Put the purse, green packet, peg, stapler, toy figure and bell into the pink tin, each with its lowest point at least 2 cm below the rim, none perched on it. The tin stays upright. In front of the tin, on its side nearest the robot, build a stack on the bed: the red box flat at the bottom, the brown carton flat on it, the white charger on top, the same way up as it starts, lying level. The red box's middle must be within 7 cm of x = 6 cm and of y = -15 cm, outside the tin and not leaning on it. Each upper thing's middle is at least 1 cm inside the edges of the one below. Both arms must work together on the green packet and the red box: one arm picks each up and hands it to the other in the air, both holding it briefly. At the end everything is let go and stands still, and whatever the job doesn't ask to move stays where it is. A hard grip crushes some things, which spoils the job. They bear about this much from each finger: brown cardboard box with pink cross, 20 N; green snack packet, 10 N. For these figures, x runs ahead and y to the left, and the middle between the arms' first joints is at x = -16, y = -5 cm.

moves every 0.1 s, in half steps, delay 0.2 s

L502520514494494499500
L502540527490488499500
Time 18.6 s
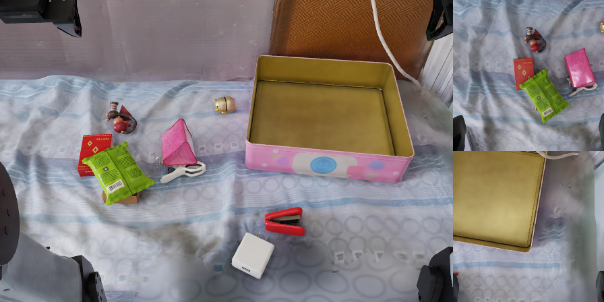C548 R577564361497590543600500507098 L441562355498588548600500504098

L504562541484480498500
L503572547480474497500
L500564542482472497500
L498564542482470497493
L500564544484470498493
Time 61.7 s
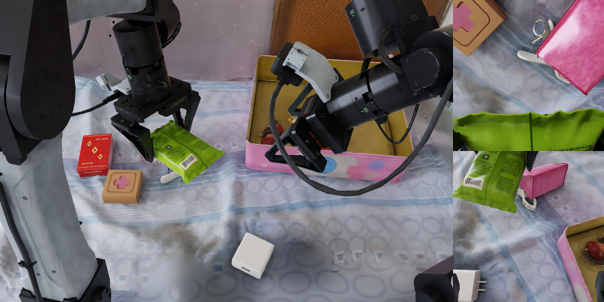C548 R518595345436572526538501593097 L478614355512598482563506578078

L555460510510472497500
L547460513513474496500
L544462515513478496500
L545462513513482496500
L540462514513484496500
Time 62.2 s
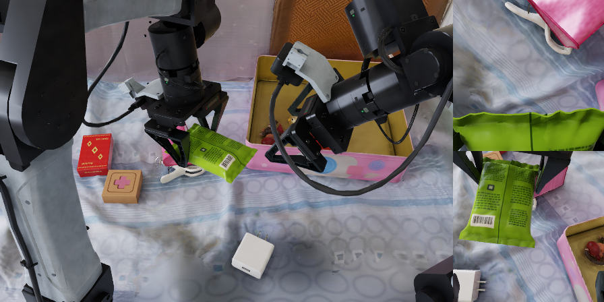C548 R518595345436572526538501593097 L489612352512598483550509586078

L534464515511486494500
L530466517511488494500
L528468516511490494500
L530470515511492496500
L530472515511492496500
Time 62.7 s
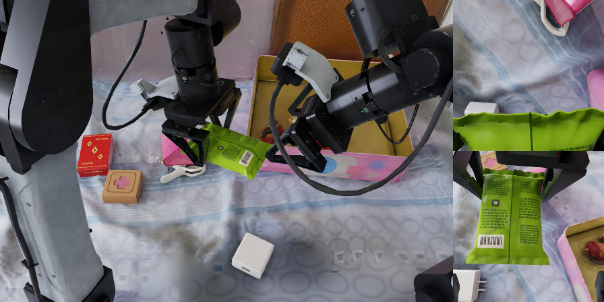C548 R518595345436572526538501593098 L494610352512598485544508590078

L526472514511494496500
L518476515509496495500
L514476516509498495500
L512476518509498495500
L512478516509500495500
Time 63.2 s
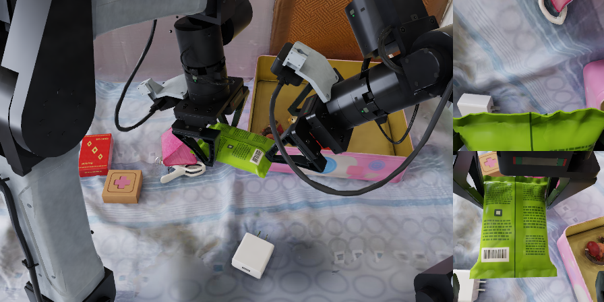C548 R518595345436572526538501593098 L496610352513598486541508591078

L510478516509500495500
L510480514509500495500
L508484511507500497500
L505488507
L503492505
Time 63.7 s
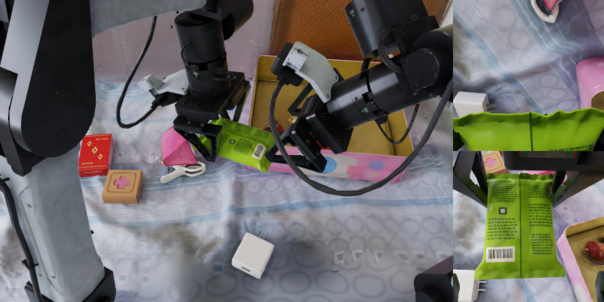C548 R518595345436572526538501593098 L497608353514598488541505591078

L502496500
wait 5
R488518500
R477534503
R482534501
R485536506495506495500
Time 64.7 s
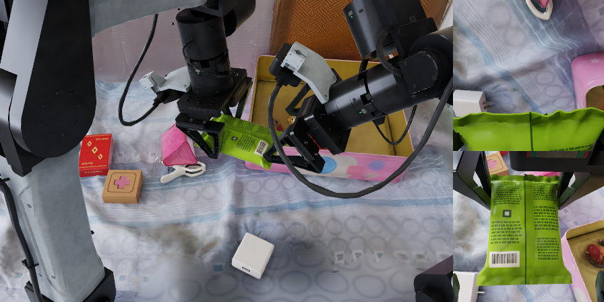C548 R516596345434570526535499594098 L498607354515598489541504591078

R484530512499508496500
R486530512499508496500
R492530513497510495500
R494526513499510496500
R494522513499508496500
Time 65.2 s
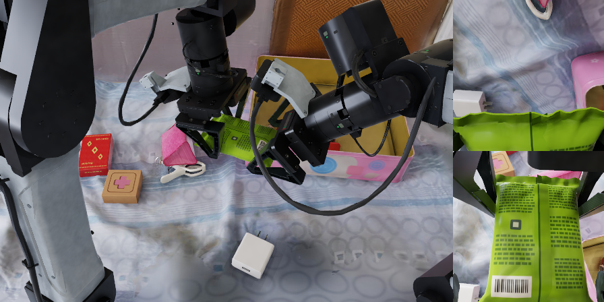C548 R511601346434571524534500594098 L498607354515598490541504591078

R497520510497508495500
R497522510497508495500
R495520509499506496500
R495522509499506496500
R497516508499506496500
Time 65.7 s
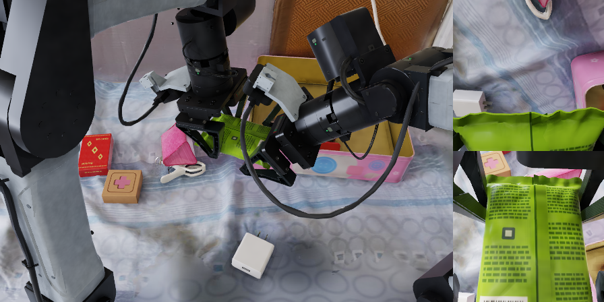C548 R509604347434571525535500594098 L498607354515598490541504591078

R501512506497506495500
R503508505498506498500
R503508507498506498500
R503506505498506498495
R503506505498506498495
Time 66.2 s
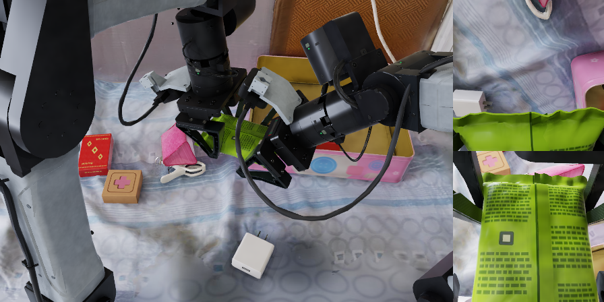C548 R508605347435572525535500594098 L498607354515598490541503591078

R503506505498506498495
R502506502498504498495
R502504502500502498495
R500502500500500500495
R500502498500500500495
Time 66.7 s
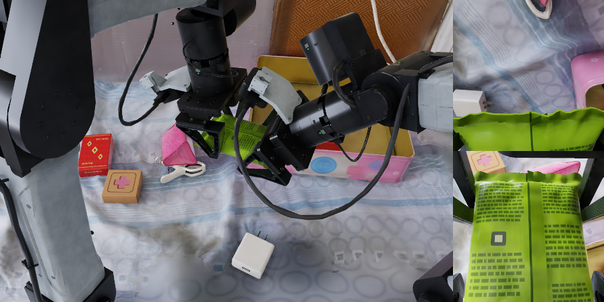C548 R509606348436572526538500592089 L498607354515598490541503591078

R500502498500498500495
R501500496498498500495
R499500496498498500495
R499500496500498500495
R499500496500498500495
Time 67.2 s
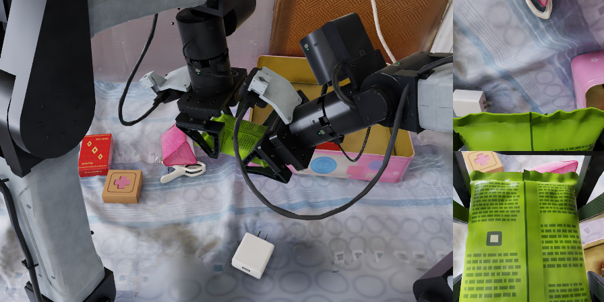C548 R509606348436572527539500592081 L498607354515598490541504591078

R499500496500498500495
R499500496500498500495
R498500498500498500495
R498500498500498500495
R498500498500498500508
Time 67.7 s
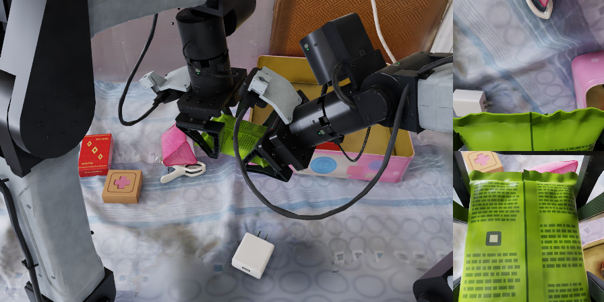C548 R509606348436572527539500592077 L498607354515598490541504591078

hold
hold
hold
hold
L500500500500500500514
L500500500500500500514
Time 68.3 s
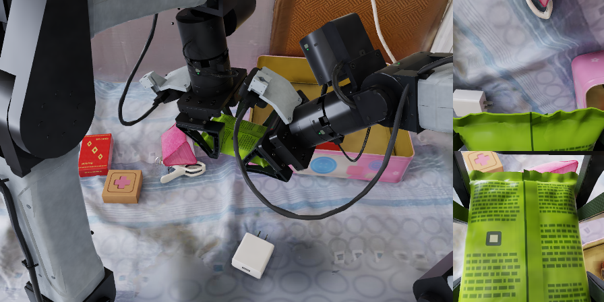C548 R509606348436572527539500592077 L498607354515598490541504591078

L500500500500500500508
R501498504
R501498504
R501498504
R501498504 L500500500500500500508
R501498504 L500500500500500500508
R501500504
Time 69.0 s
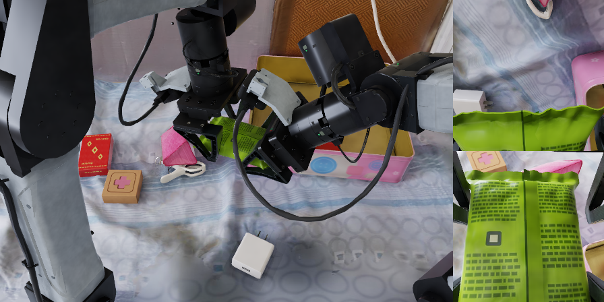C548 R509606348436573525537500593077 L498607354515598490541504591095

R503500505
R503498505
R503498505
R501498504 L494474501
R502498502 L489446504
R516498514500512500500 L467446517502506498500
R530500527500522500500 L441468528500512498500
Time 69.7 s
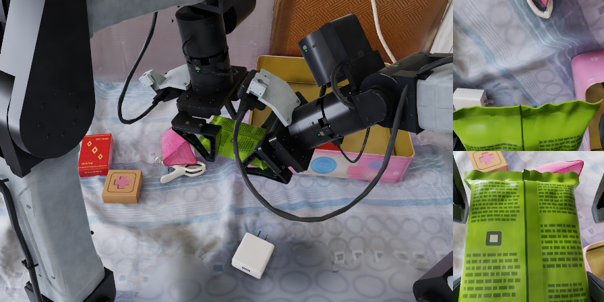C548 R509606347436573525537500593077 L498603354515598490541503591098

R539500534500526500500 L428490526498518502500
R547496539500532500500 L425500527498524502500
R552490546504536503500 L425508527496528501500
R554488546504538503500 L421516529494528501500
R558490549504542501500 L421522531494534501500
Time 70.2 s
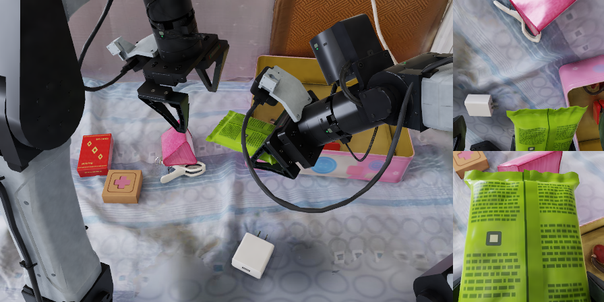C548 R515607353440573532548501588077 L485595360516598493544499590098

R561490551504544501500 L421522529493542503500
R556490547504540501500 L432520524493542503500
R560490549502542500500 L429522526493544503495
R563490552504544501500 L423522527493548503495
R556490549504540501500 L432524522493542503495
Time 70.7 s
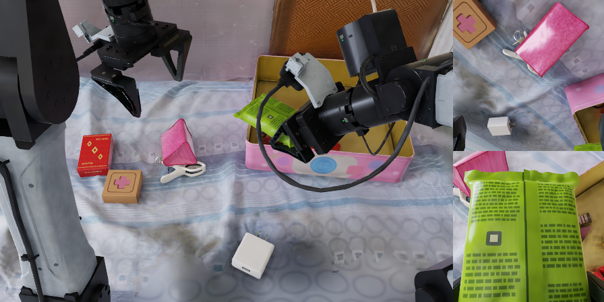C548 R525607361449573545567501575077 L470595366515598490559499581096

R561492551502542498500 L432532522493546503495
R569494557502548498500 L430536522492550503500
R558492549502540498500 L443536516492542503500
R561486553504542501500 L445548514490544503500
R568482562504548501500 L445558516492548501500
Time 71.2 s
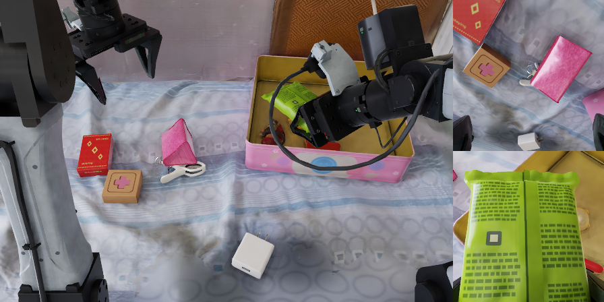C548 R536608369461574555582501557077 L456597372512599488576499565089

R555478554506540501500 L456552512492538501500
R556472561508542499500 L454560511492542501495
R563468570510546499500 L452566511492548501495
R572476577510554499500 L448576513490552501500
R574488575510560499500 L447582506486556502500
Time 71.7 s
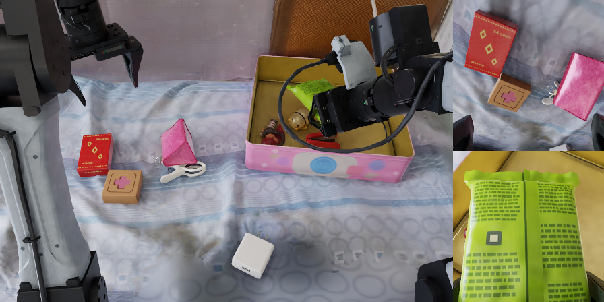C548 R546610377474575561593501538077 L448603376508599488589498546084

R562510572508554499500 L453576501486554502500
R554526571508550499500 L458570498486550502500
R549534566506546499500 L462566494484544500500
R540542556506544499500 L473558488484532500500
R533544549506540499500 L484548486484520500500
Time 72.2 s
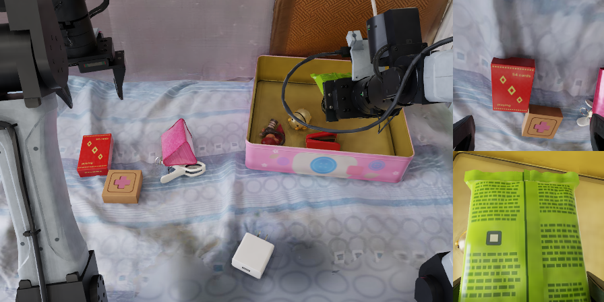C548 R554618388492575566599501512077 L440611380503599487598500519084

R526540542506536499500 L492538485486512500500
R524526528505530497500 L494536483486506498500
R517520525505524497500 L496536483486504498500
R512512526507518497500 L496536483486504498500
R508514525506516499500 L496532485488502498500
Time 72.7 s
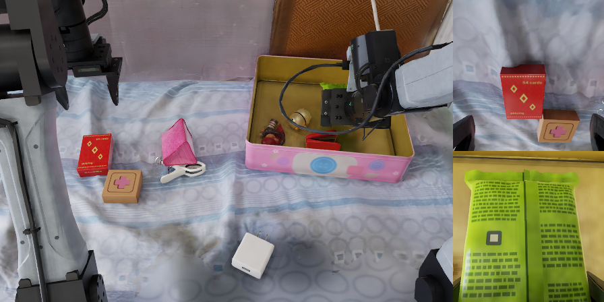C548 R559628394503575567600500495077 L438613380502599485599500511084

R507506521506514499500 L497522492492502499500
R505502521507512497500 L499510496
R505500523508510497500
R505500523507508497500
R503502521506508499500
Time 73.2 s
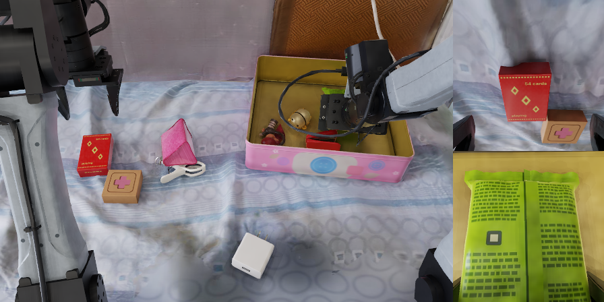C548 R560633396506574567600500491077 L438617378502598480600500510084

R505502521506506499500
R505498521507506497500
R504498517504506499500
R504498513502506498500
R504498513502506498500
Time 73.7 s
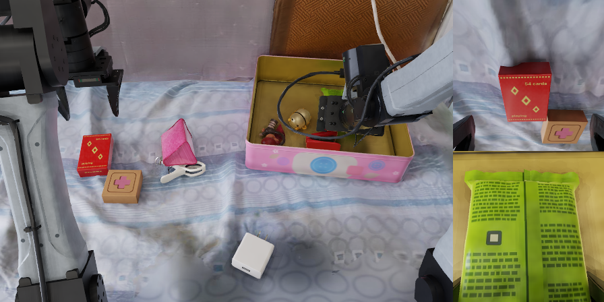C548 R559635397506573568600500491077 L438618378502598480600500510084

R504498513502506498500
R504498513502506498500
R503498508502506498500
R501498506
R501498504
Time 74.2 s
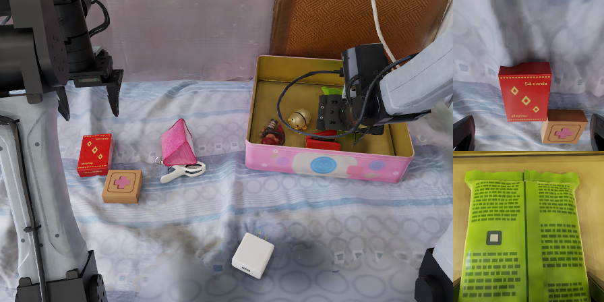C548 R560635398508573568599499489077 L438618378502598480600500510084

hold
hold
hold
hold
R500498500500500500514
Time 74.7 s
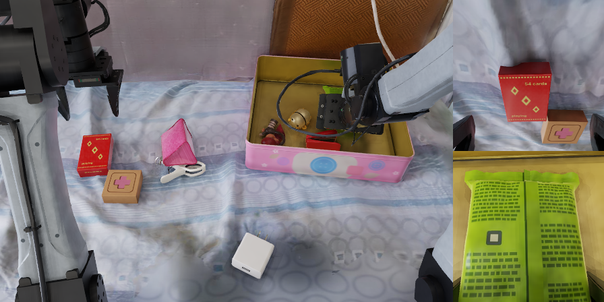C548 R560635399509573568599499488077 L438618378502598480600500510084

R500498500500500500514
R500498500500500500508
hold
hold
hold
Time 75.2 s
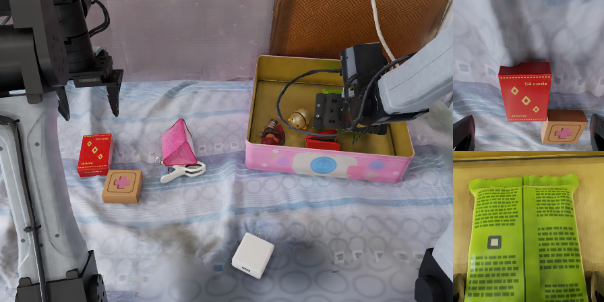C548 R560635399509573568599499488091 L438618378502598480600500510084

R500498500500498500508
R500498500500498500508
hold
hold
hold
hold
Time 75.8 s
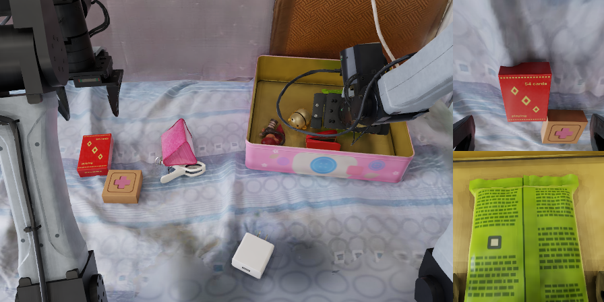C548 R560635399509573568599499488097 L438618378502598480600500510084

R497472490
R495446479
R493406467500496502500
R487370466502494502500
R454366471501490504500
R424374479501486506500
R407418484497488508500
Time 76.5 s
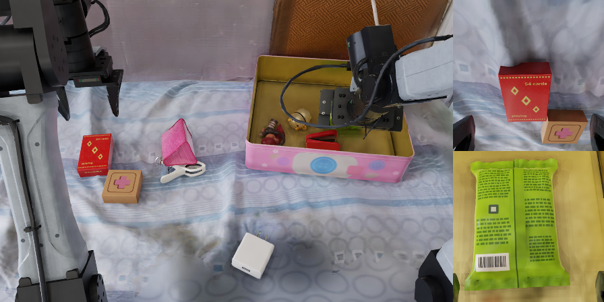C548 R560622389509580560599496490097 L438618378502598480600500510084

R409452489495492507500
R412472491493494505500
R414484492492496503500
R416494492490498503500
R418496492490500503500
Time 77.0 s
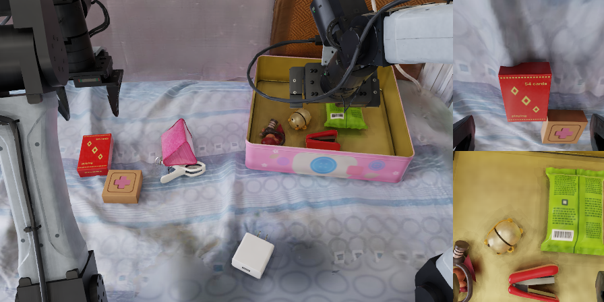C548 R540612384500585553600498503097 L438618378502598480600500510084

R418494492490500503496
R416494492490498501500
R414494492490498501500
R414494492490498501500
R414496492490498501500
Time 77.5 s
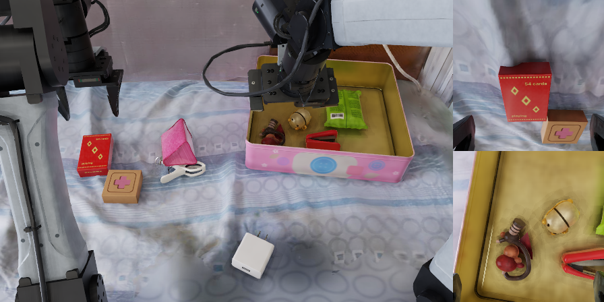C548 R522612380498591542600498509094 L438618378502598480600500510084

R412496491490498503500
R410498491490496503495
R409500487488496502495
R407502484486494502500
R403504484485494504500
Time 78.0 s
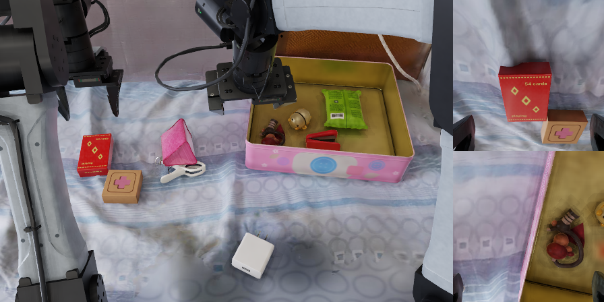C548 R505611378499594533599496515090 L438618378502598480600500510084

R403506484483494504500
R410508483483494504500
R433508488489496504500
R445514490491498505495
R453516489492498503495
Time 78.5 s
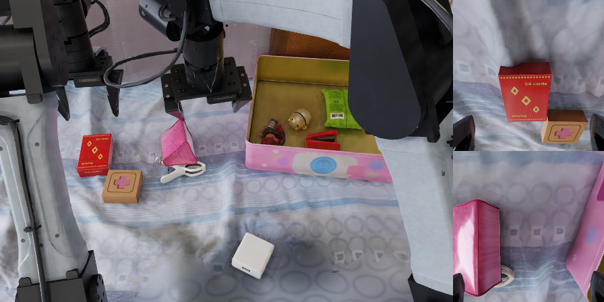C548 R488612375498597523598497521090 L438618378502598480600500510084

R455520489492498503500
R459524488492498503500
R465520489492498501500
R471516490494498501500
R473514492
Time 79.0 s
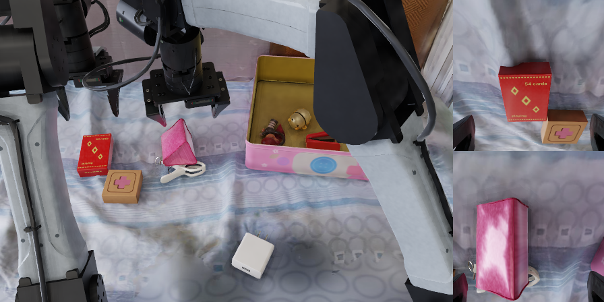C548 R481614374497598518597498523086 L438618378502598480600500510084

R475514490494498501500
R475516490494500501500
R475518492494500501500
R481516491
R485510492
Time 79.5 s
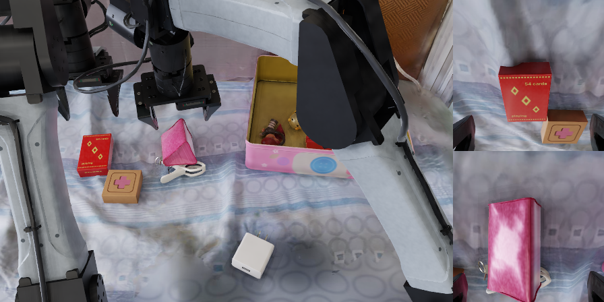C548 R478616373497599517597498524086 L438618378502598480600500510084

R489508494
R491508495
R491510495
R493512493
R493510495
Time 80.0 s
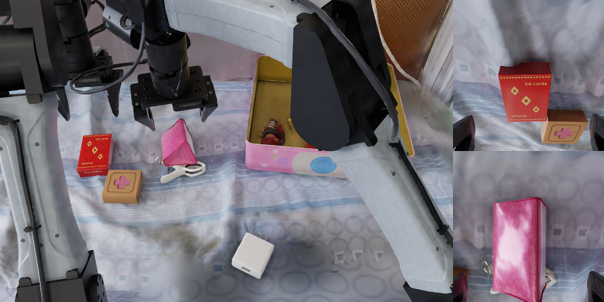C548 R477616373497599516597499524086 L438618378502598480600500510084

R494506497
hold
hold
hold
R500496502
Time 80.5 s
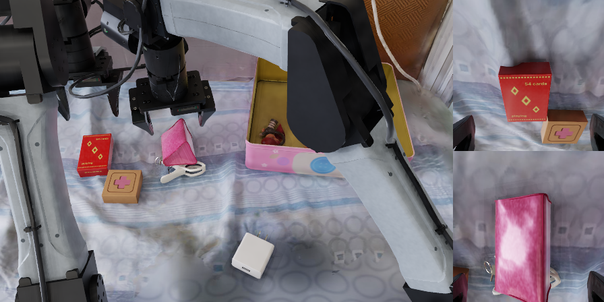C548 R476618372498599515597499524086 L438618378502598480600500510084

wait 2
R496526501
R493550505
R502556498
R513564492493502491500
R511562494495502493500
R511560496495502493500
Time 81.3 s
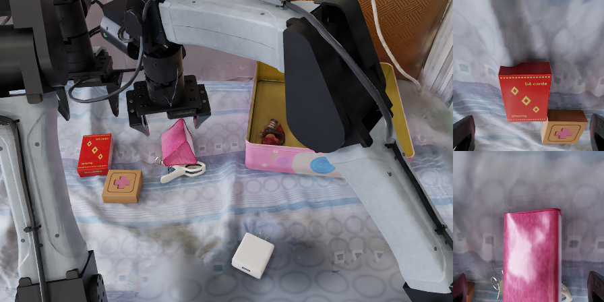C548 R474622374494598517597501524086 L438618378502598480600500510084

R515556492495500493500
R515548492495500493500
R515542492495500493500
R515538494495500493500
R515540494495500493500
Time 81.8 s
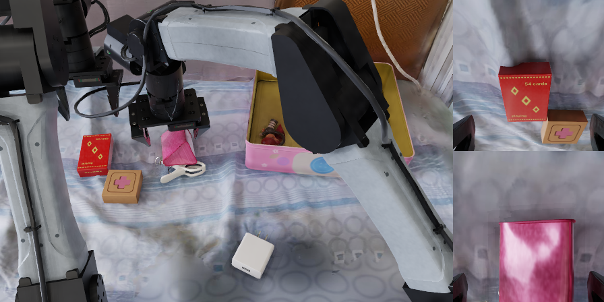C548 R473628375494598517597502523086 L438618378502598480600500510084

R517542494495500493500
R517540494495500493500
R517534494495500493500
R515528496495500493500
R515524496495500493495
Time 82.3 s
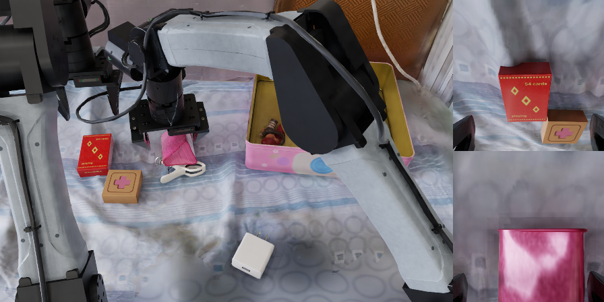C548 R473631375494598518597502523086 L438618378502598480600500510084

R515522496495500493495
R514516498497500493492
R514512498497500495492
R512510498497500495492
R512510498497500495492
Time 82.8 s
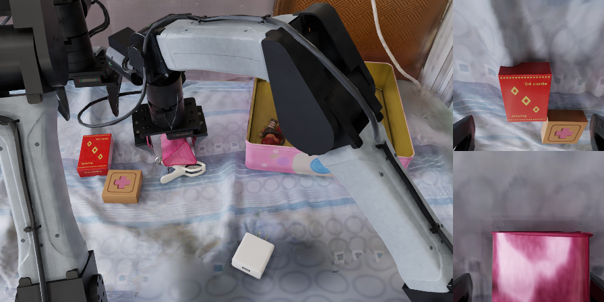C548 R473633375495599516597501523075 L438618378502598480600500510084

R510508499499500496492
R508508501498500498492
R506506499498500498492
R505506497498500498492
R504506499498500498492
